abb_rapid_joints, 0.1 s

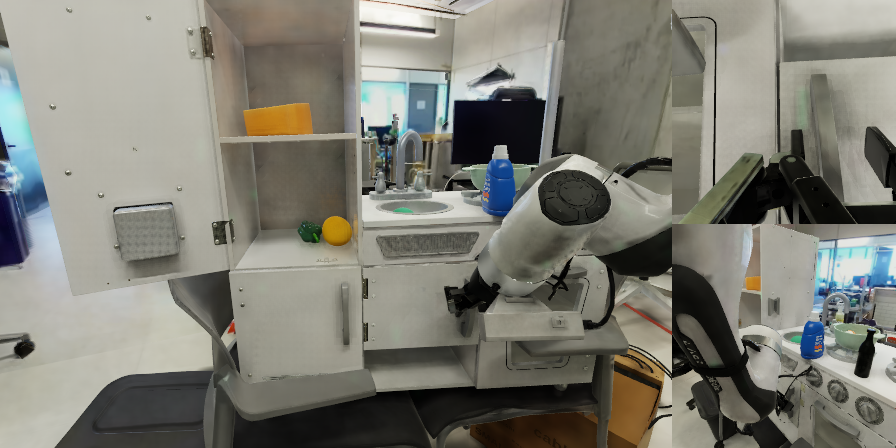R joints -19 56 17 -99 -132 158 130, 700 -14 86, 62 -19 -76, 29 96 0, 44. Camera 235 394 411, 93 -29 -25, -30 -95 -3
MoveAbsJ [-19.0,55.7,16.8,-99.0,-131.8,158.0,129.9], vmax, fine, tool0;
g_MoveTo 44.4;

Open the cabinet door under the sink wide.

MoveAbsJ [-19.4,55.7,16.7,-98.8,-131.3,159.6,128.3], vmax, fine, tool0;
g_MoveTo 44.1;
